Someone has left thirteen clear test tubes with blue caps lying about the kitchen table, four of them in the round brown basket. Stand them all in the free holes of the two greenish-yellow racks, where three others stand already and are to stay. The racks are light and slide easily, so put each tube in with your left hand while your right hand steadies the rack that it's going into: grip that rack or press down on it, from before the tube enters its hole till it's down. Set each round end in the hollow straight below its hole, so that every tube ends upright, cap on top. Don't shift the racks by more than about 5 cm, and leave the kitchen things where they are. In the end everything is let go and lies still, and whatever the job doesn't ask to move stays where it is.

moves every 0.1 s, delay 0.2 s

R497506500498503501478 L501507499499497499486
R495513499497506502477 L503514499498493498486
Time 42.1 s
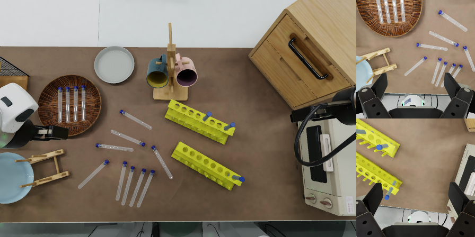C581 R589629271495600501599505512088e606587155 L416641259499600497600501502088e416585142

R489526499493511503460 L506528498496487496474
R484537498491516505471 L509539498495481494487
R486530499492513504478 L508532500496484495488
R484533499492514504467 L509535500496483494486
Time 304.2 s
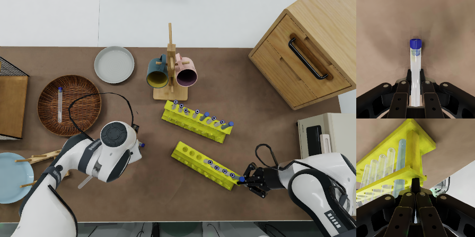C581 R564700218438575477534500406000e609585133 L455724261494600501461498408015e424593167

R502512494 L521459497501498495490
R502512494 L532447492501495488490
R502512494 L537440486500493483490
R502512494 L540440483500493478490
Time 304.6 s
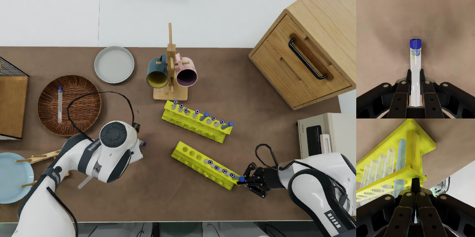C581 R564700218438575477534500406000e609585133 L460718262498600503463502407015e423591164

R502512494 L540443481500494476490
R502512494 L540448479500494475490
R502512494 L541452478500495475490
R502512494 L544454477500496475490
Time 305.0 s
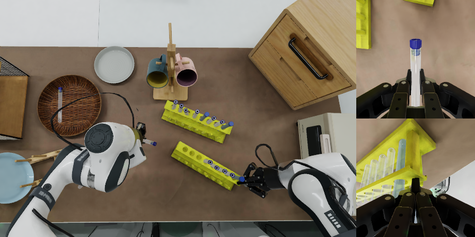C581 R564700218438575477534500406000e609585133 L473702260521598505474510404015e423588154

R502512494 L545455477500496475490
R502512494 L547457478500497475490
R502512494 L548459478500497475490
R502512494 L548462479499498474490
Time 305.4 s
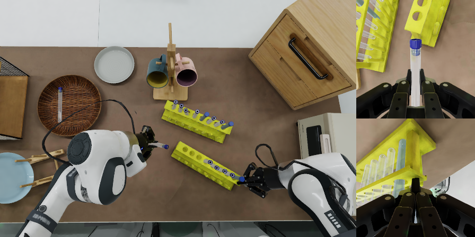C581 R564700218438575477534500406000e609585133 L487690255544589507484515403015e423586147

R502512494 L547464479499498474490
R502512494 L544467481499498474490
R502512494 L542469483499498473490
R502512494 L540471484499499473490
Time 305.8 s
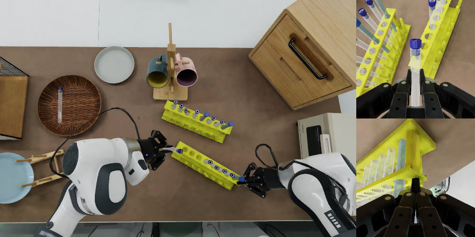C581 R564700218438575477534500406000e609585133 L501681251565575508492517402015e423586142

R502512494 L538473485499499473490
R502512494 L534475487498499473490
R502512494 L532477490498499473490
R502512494 L529480492497499473490
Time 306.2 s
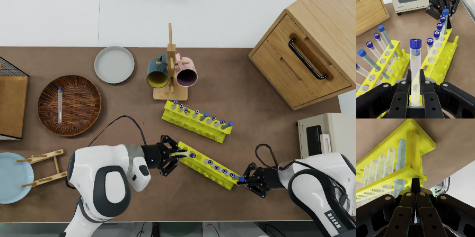C581 R564700218438575477534500406000e609585133 L513674247582556508499515401015e423586142

R502512494 L528483495496499472490
R502512494 L525487498496499472490
R502512494 L523489500495499472490
R502512494 L519493502495499474490
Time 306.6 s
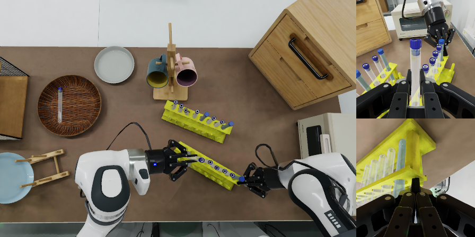C581 R564700218438575477534500406000e609585133 L522670243594533506503509400015e423586145

R502512494 L516495503495498476490
R502512494 L512498505497498482490
R502512494 L508500506499498487490
R502512494 L505499506501498491490
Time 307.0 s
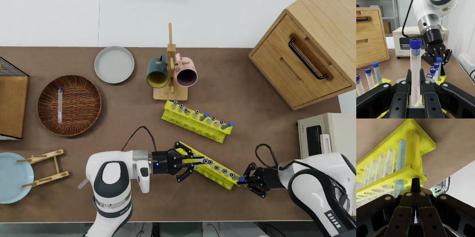C581 R564700218438575477534500406000e609585133 L527670242599512505505500400015e425588152

R502512494 L503499507502498493490
R502512494 L502499507502498495490
R502512494 L501499507502498495490
R502512494 L501497507502498496490
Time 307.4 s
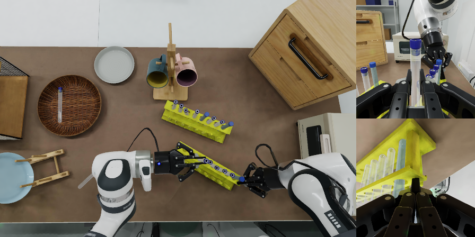C581 R564700218438575477534500406000e609585133 L528673242600508505505499400015e425589156

R502512494 L501494507502498496490
R502512494 L501492507502498496490
R502512494 L501491507503498496490
R502512494 L501491507503498496490
